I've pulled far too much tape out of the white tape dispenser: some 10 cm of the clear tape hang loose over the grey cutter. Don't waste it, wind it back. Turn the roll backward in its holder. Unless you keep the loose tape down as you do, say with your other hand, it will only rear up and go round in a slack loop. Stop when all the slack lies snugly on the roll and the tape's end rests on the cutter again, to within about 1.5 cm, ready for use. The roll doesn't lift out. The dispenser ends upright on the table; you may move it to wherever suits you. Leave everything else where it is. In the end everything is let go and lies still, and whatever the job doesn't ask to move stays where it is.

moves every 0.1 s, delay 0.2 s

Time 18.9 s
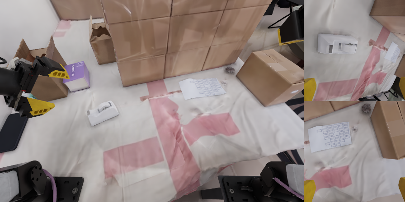C553 R590542325501588548600500500094 L434570309545578543555438555094

hold
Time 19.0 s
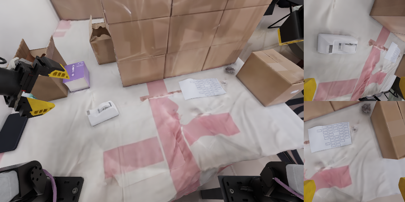C553 R590542325501588548600500500094 L434570309545578543555438555094

done
